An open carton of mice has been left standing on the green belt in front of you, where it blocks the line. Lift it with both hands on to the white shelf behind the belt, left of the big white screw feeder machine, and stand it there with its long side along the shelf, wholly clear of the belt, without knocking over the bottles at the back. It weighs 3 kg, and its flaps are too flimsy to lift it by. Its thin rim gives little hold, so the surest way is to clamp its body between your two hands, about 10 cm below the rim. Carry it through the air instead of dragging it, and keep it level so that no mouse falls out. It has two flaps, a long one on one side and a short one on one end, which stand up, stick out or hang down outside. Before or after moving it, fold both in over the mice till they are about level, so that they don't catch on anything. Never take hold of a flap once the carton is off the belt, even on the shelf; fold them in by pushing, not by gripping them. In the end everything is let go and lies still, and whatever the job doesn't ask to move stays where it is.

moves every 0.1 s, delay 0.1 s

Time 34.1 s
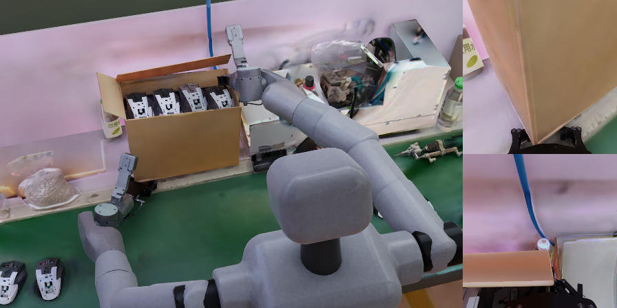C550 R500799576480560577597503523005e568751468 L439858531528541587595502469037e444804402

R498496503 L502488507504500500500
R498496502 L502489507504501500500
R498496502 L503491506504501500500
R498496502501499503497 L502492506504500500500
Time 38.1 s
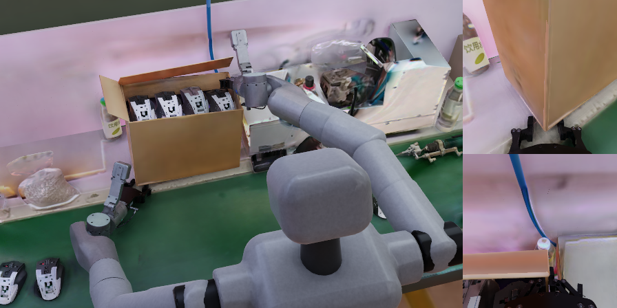C550 R500802577476558578597506525005e572753470 L435858526529537588594503467036e442805397

R494503494500501494496 L493489494501501501500
R494503494500500496525 L495485496
R496503496500500498525 L496482497502501500500
R503496497500501499517 L499487496501502500500
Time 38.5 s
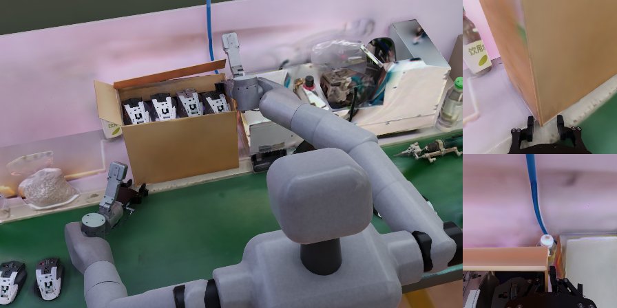C550 R498803575480558579597500524018e568753469 L433854523530537588594504466036e439804394

R504491494 L499488496
R503486494 L498486497501501500500
R504484497 L498488497501502500500
R504483497 L498488498501502500505
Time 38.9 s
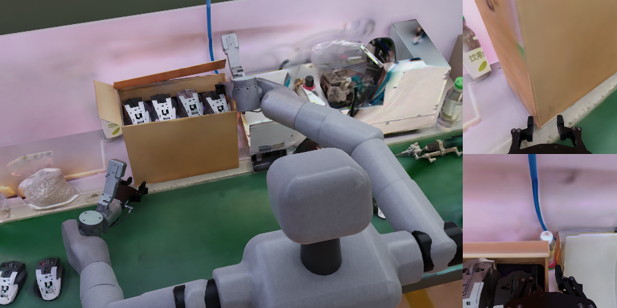C550 R498801572481559578597499524028e572751470 L434850522533537587593503464036e438803392

R504483495 L497486499501501500505
R505482496e515497504 L497484499501501500500
R504484497e513498503 L497487499501502500500
R504488494500500501495 L498488499500502500506
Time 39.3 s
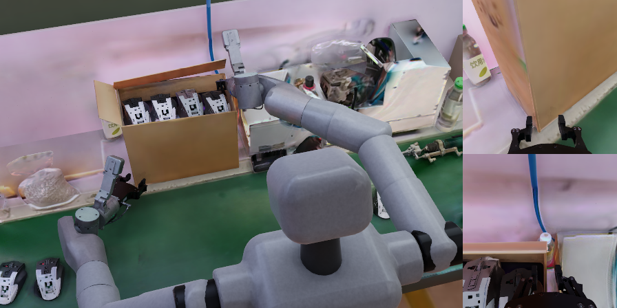C550 R499795569481559579597499524028e577749472 L434846521535536586592503461040e436801391

R504487493501499501495 L497485501501501500506
R504484493 L497483501501502500500
R504486495 L497485501
R502486494502499501488 L496485502501501500505
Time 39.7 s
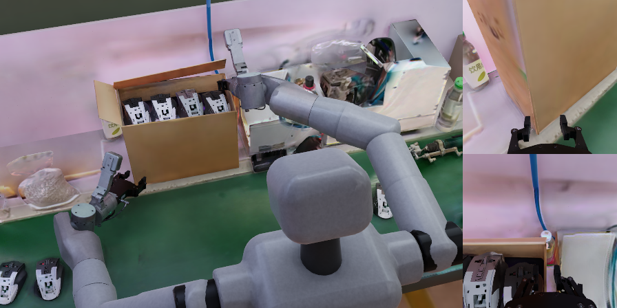C550 R500792565480559578597499525024e582748473 L434842521538537585591502459046e435800391

R502486492502498501488 L498485501502502500505
R503487491502498501492 L497484501
R503487493502498501500 L497485501501501500500
R502487493502498500488 L497484501501502499507
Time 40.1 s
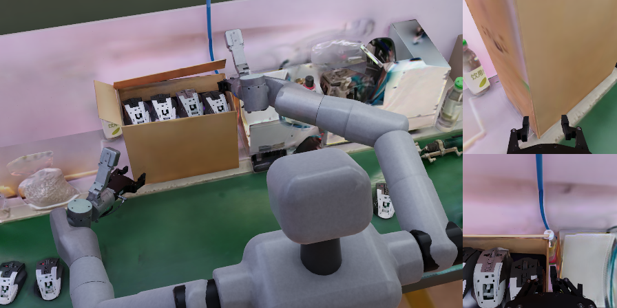C550 R499788561477557579596500529012e587747474 L434837521540536584590502457050e433799391

R502485494503498501488 L497482501501502499507
R501484493503498501500 L495482501
R503486495502498501500 L496483501501501500500
R501485497502498501500 L498483501502502500507
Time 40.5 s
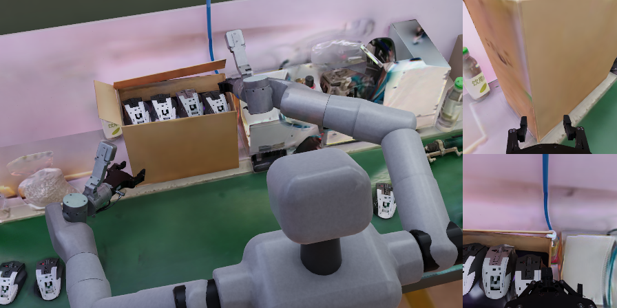C550 R499784557473555579595500532000e591745474 L434832521543536583589500454057e432797392

R501484499502498501500 L497482501501502500507
R500483498503497501500 L496481501501502500500
R500484499503498501500 L497482501
R500485500502498500500 L497483501501502500507
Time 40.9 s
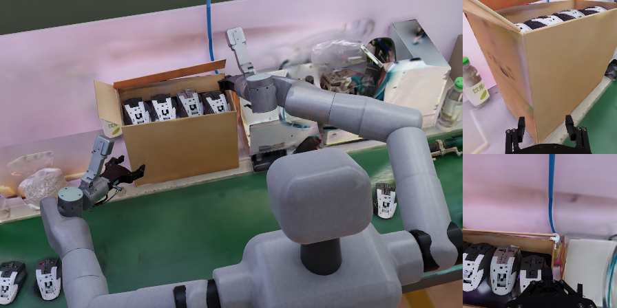C550 R499780555469553579593500536000e593744474 L434827521545535582587500451063e431795392

R500484501503498501500 L497482501501503500507
R500482501503498501500 L496481501
R500484501502498501500 L496485500501501500500
R501488502 L498490500
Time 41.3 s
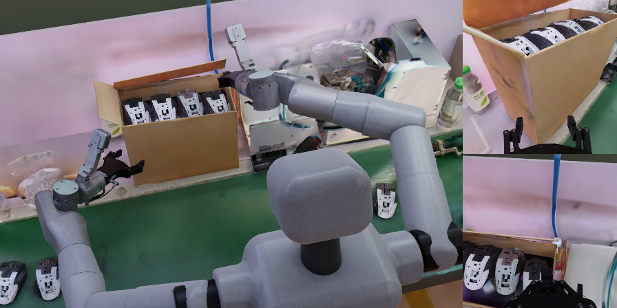C550 R498775554466551579592500540000e595742474 L434821521548535580586500449069e430793393

R503494502 L497494501
R503496502 L497497501
R502496502 L497497501
R502496503 L498497500
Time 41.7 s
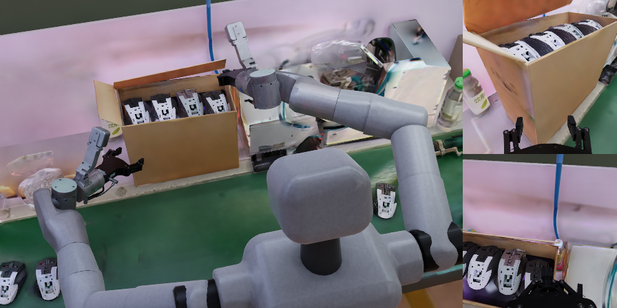C550 R497774554465551579591500541000e595741474 L434819521549534580586500448069e430793394

R502496503 L498498500
R502497502 L498498500
R502497502 L498498500
R502497502 L498498500
R502497502 L498498500
R502497502 L498498500
R501498502 L498498500
R501498501
hold
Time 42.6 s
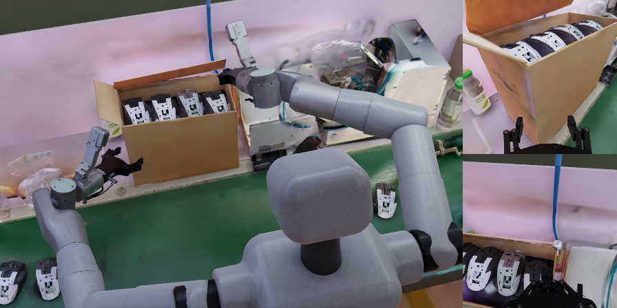C550 R498773554465550579592500540000e596741474 L433819521549534581586500448069e429792394

hold
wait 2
R498496502 L499494501
R496493503502500500500 L498489501
R493490502 L498485501
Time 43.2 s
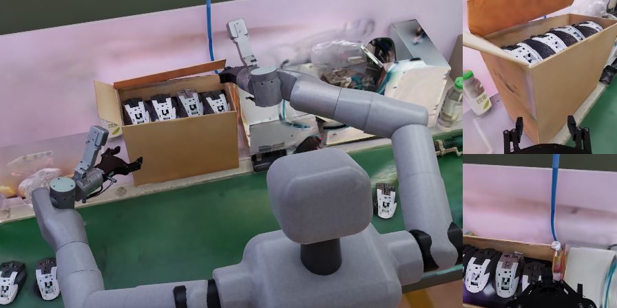C550 R499772555466549580592500539000e595741474 L433818522549534581586500448069e429792394

R490491499502499501500 L498485502
R491493502 L498485502
R491494505502499501500 L498485502
R491494507 L498485501
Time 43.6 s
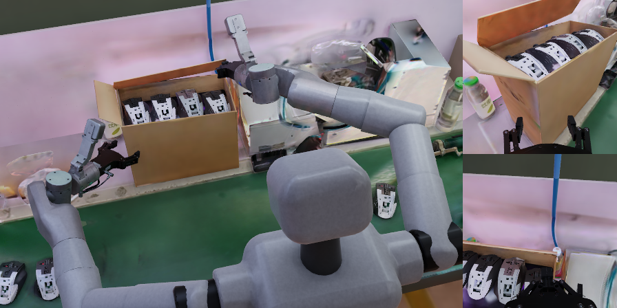C550 R497769557465547581592500540000e594740474 L432812522548534581586500448069e428790394

R491495506 L498485502
R491497508502500500500 L499486502
R491499510 L499486502
R491502511501499501500 L500487501
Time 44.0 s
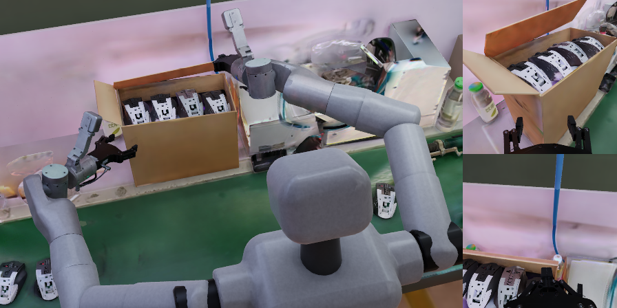C550 R494766561465545582592500539000e590739474 L431806523548534581586500448069e427788395

R492502511 L500487501
R493503512501500500500 L501487501
R492502512 L501486502
R491503511501499500500 L501486502
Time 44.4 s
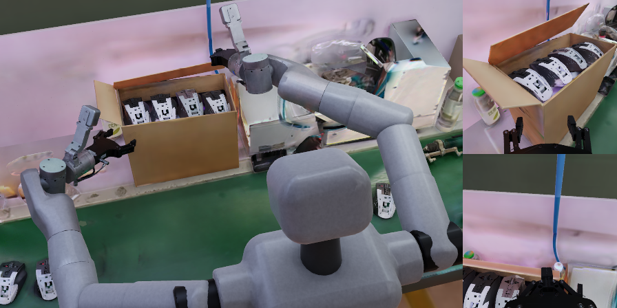C550 R492766566464543583592500539000e586740473 L430801523548534581586500449069e427787396

R492503511 L501487501
R493505508501500500500 L501486501
R493506506 L501485502
R493507504 L501484502
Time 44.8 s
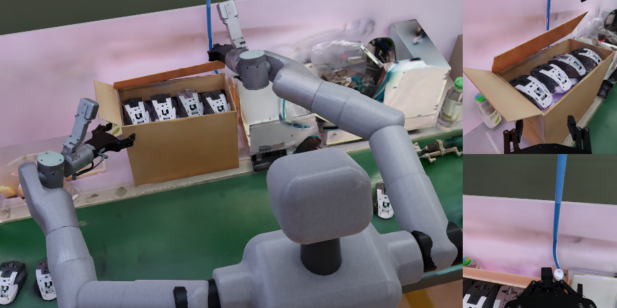C550 R491766571464541584592500539000e581740472 L430796524548534581586500449069e426785397

R494507505501499500500 L501486502
R495508501 L502486501
R496511497 L502486501
R496511496 L501485502
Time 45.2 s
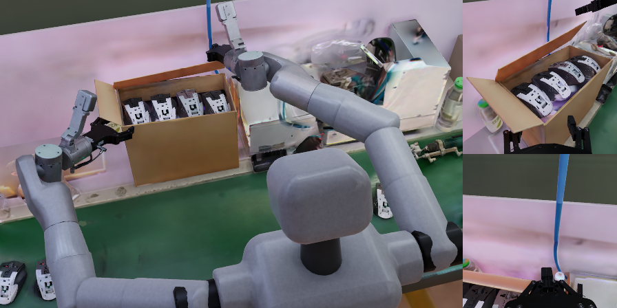C550 R489768573464540584592500540000e579742472 L430790524549534581586500449069e426783398

R498511496 L501486502
R500512495 L501491501
R501514494 L501497500
R501516493
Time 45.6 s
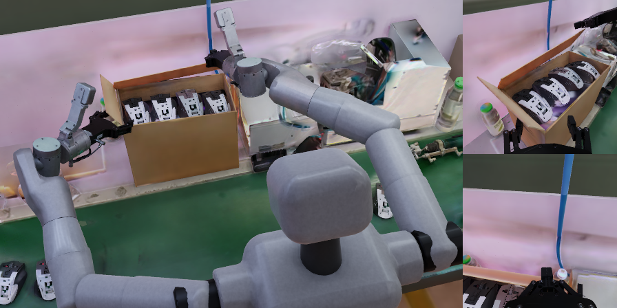C550 R489772571463540584592500540000e580743472 L431785525549533581586500449069e425782399

R501515493 L501500500
R501515493
R502515492
R502515491
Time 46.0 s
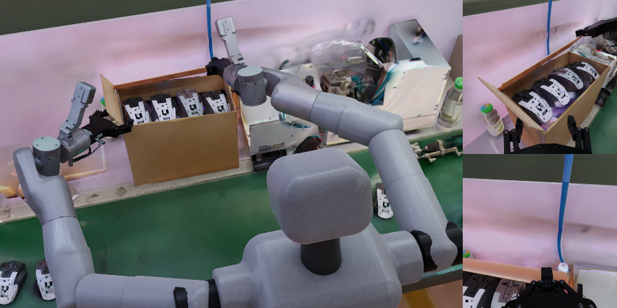C550 R489777568463540584592500540000e582746473 L431785525549533581586500448069e425781399

R502515491
R502517492
R501519492
R502520493e504513500
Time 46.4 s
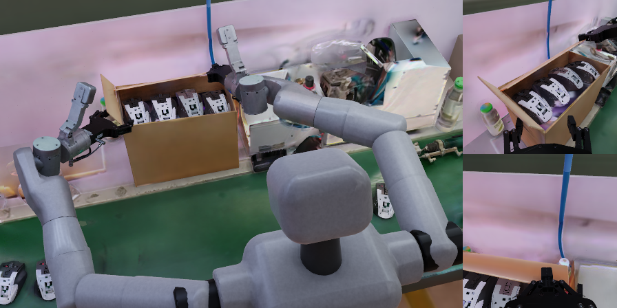C550 R490780566463539584592500540000e585748474 L431785525549534581586500448069e425781399

R502522493e503514500
R502523493
R501517496
R501513497
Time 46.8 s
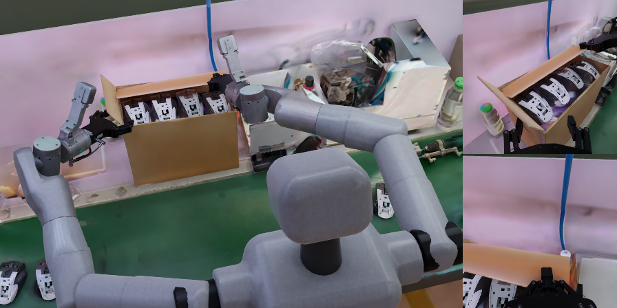C550 R490787563463540584592500540000e586751474 L431785525549534581586500448069e425781399

R500513496
R500512496
R501512496 L503500502
R501512496 L507500504
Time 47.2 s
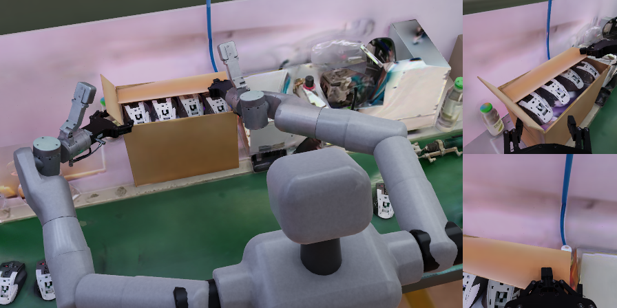C550 R491790562463540584592500540000e587753474 L431785525549534581586500448069e425781399

R501510497 L511500507
R501505498 L514501508
L510500506
R502496498 L509500505
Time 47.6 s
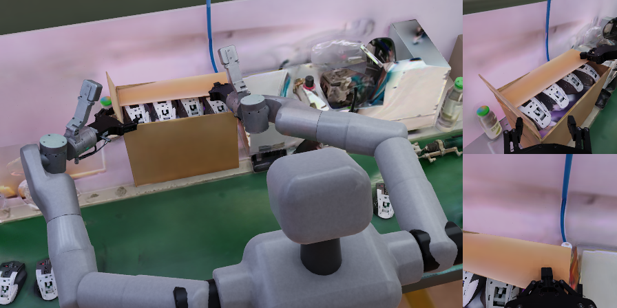C550 R491792561463540584592500540000e588754474 L434785527548534581586500448069e426782401

R503490496 L510500507
R503490497 L510501506
R503490497 L511501506
R504490496 L512502507
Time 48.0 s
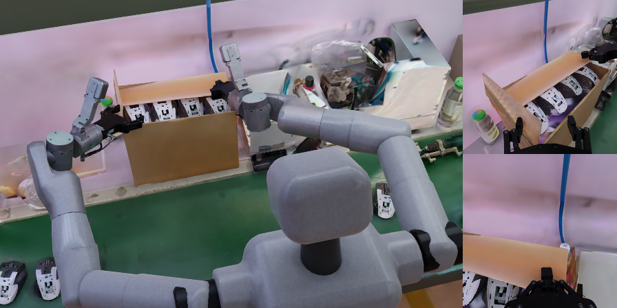C550 R492790560463540584592500540000e590753474 L437786529548534581586500448069e427783402

R502492497 L510501505
R503493496500500500514 L510502505
R504493493500500500506 L512502507
R503494495 L511502505
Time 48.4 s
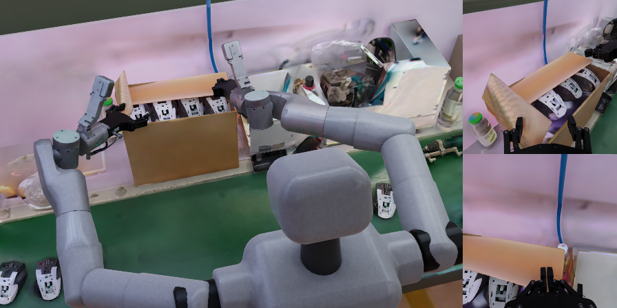C550 R494786559464540584592500540005e592751474 L441786532548534581586500449069e428784404

R504495494 L509504504
R506495491500500500506 L509508505
R504496493500500500507 L508507504
R504497493499500500513 L506510502
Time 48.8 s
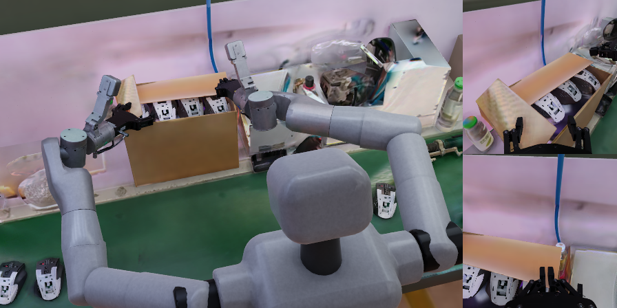C550 R496784556464540584592499540006e595750475 L444788534548534581586500449069e430785405

R505497490499500500510 L504512502
R504497493500500500506 L503511502
R504498493500499500510 L502510501
R505497490500500500509 L502509501
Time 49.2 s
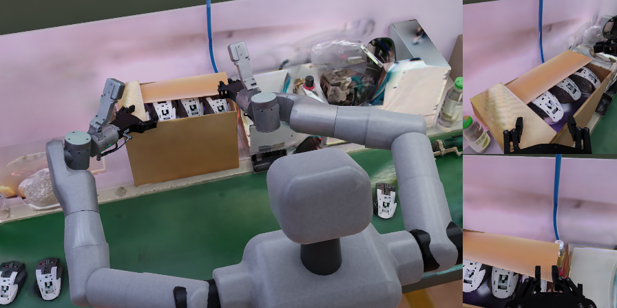C550 R498783553464541584592499540019e598750475 L445791534549534581586500448069e430786405

R507496488500500500514 L501506500
R506495488500499501510 L500501499
R507496490500500501513 L498494498
R506497491500500500509 L497489497
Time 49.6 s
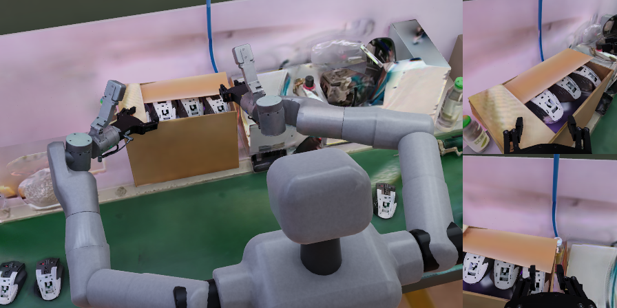C550 R500781549464540584592500540035e602749475 L446792534549534580586500448069e431787405

R503498492500500500505 L496488498
R504497493500500500509e506504499 L496487497
R504497492500500500508 L496488496
R504500493499500500505 L496489497
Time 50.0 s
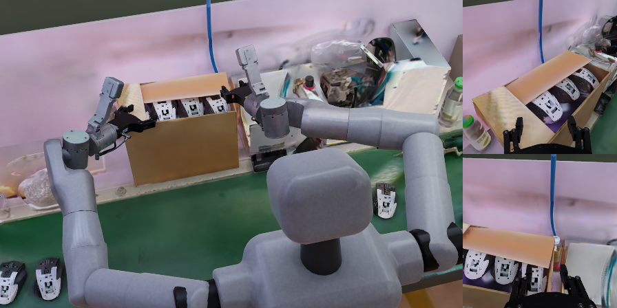C550 R502780546464540584592499540046e605749474 L445788533549534580586500448069e430785405

R503500493499499500509 L496491497
R503499493500499500508 L496492496
R504499494500500500505 L496492496
R503499495 L497492496
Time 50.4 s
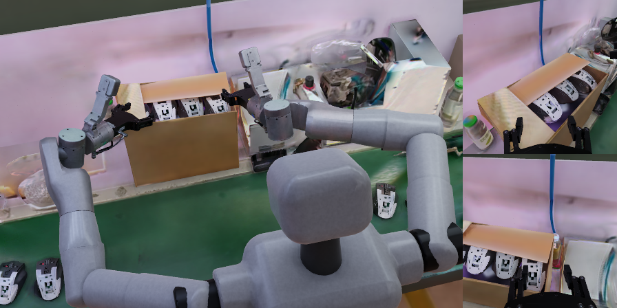C550 R504779543463540584592499540056e607749474 L443786531548534580586500448069e429784404

R502499495500500500508 L497493496
R502498496500500500508 L497494496
R502498496500500500505 L497496496
R502499496 L497497497
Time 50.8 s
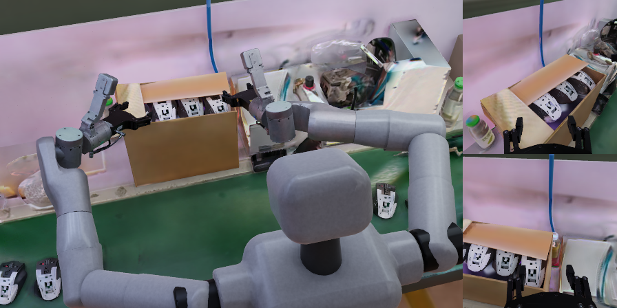C550 R505779542464540584592499540063e608749474 L442783530548534581586501448069e428784403

R501500496 L497498497
R501499497 L497497497
R501499498e502493500 L498498497
R501499498500500500507e502493500 L498498497
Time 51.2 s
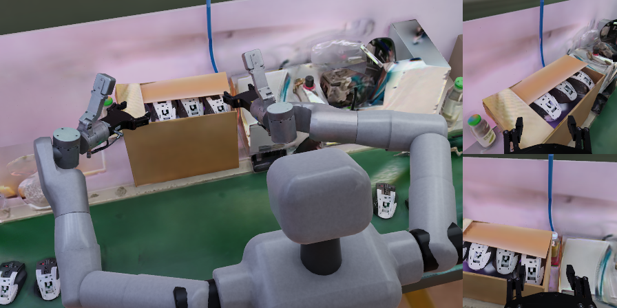C550 R506778541464540584592499540063e609749474 L442782529548534581586501448069e427783402

R501499497500500500507 L498498497
R501499497500500500505 L497497497
R501500497 L498498497
R502500497 L498498497
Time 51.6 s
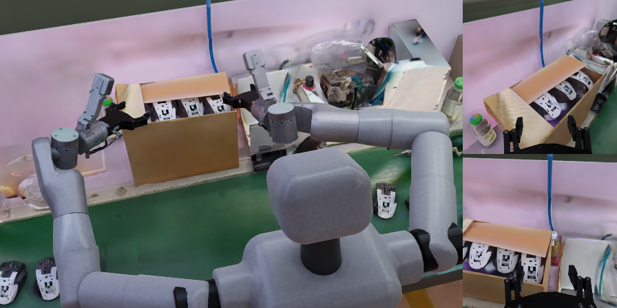C550 R506778540464540584592499540070e609747474 L441781528548534581586501448069e427783401

R502500497 L498498497
R502499497 L497498497
R501499497 L497498497
Re501494500 L498499498
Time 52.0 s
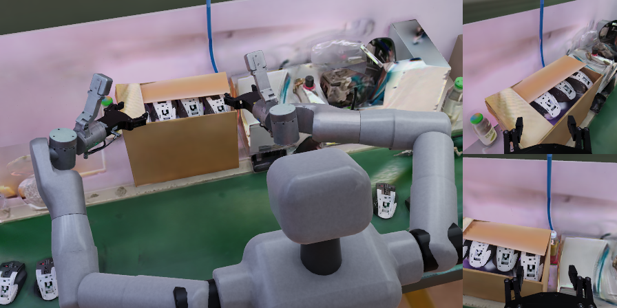C550 R507778539464540584592499540070e610747474 L440780527548534581586501448069e426783400

Re501494500
hold
hold
hold
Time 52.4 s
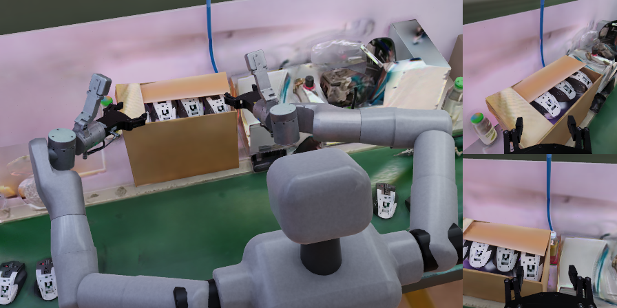C550 R507777539464540584592499540070e610746474 L440780526548534581586500448069e426782400

hold
hold
hold
hold
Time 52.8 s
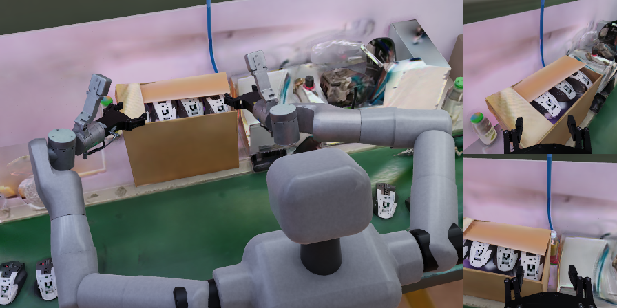C550 R507777538464540584592499540070e610746474 L440780526549534581586500448069e426782400

hold
hold
hold
hold
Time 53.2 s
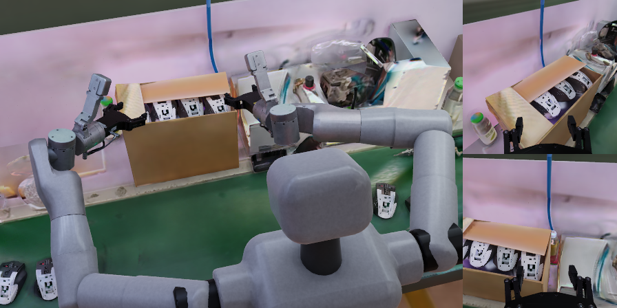C550 R507777538464540584592499540070e610746474 L440780526549534581586500448069e426782400

hold
hold
hold
hold
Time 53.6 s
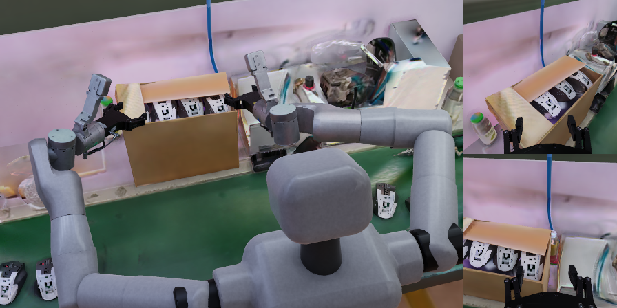C550 R507777538464540584592499540070e610746474 L440780526549534581586500448069e426782400

done
